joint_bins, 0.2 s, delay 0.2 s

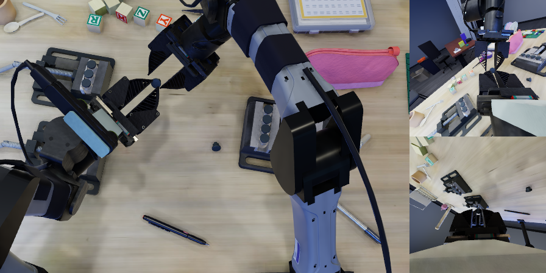R joints 22 127 119 -75 -34 62, 382 24 145, -11 55 -82, -63 -68 -37, 32. L joints -21 98 19 77 22 21, 359 38 147, 74 -67 -6, -64 -68 -35, 15. Camera 8 -2 859, 33 -7 -94, -1 -100 7

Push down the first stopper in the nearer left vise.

128 125 123 121 143 104 86 138 89 129 73 135 128 26
